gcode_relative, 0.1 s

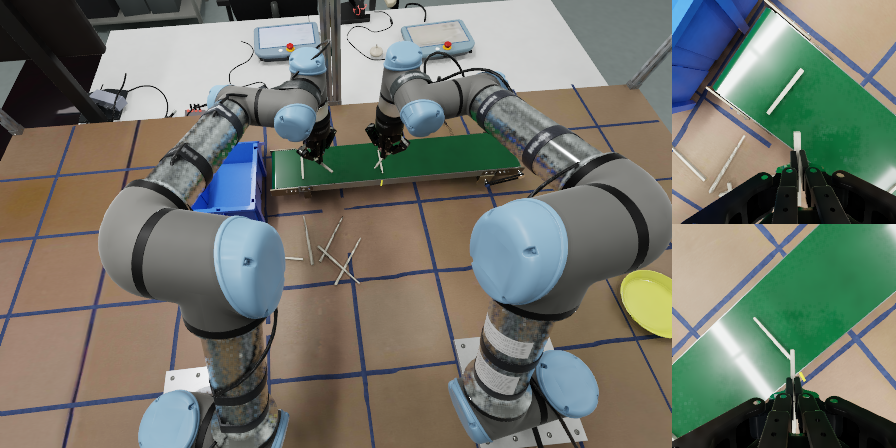R 628 -133 169, 0 0 -100, -65 -76 0, 4. L 631 59 171, 0 0 -100, 64 -77 0, 6. Camera 9 54 946, 46 -3 -89, -10 -100 -2

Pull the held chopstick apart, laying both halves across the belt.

T1 G91 G1 X3.3 Y-2.3 Z-4.1 A0.0 B0.0 C2.7 S0.0
T2 G91 G1 X3.9 Y1.8 Z-4.3 A0.0 B0.0 C-2.7 S0.2
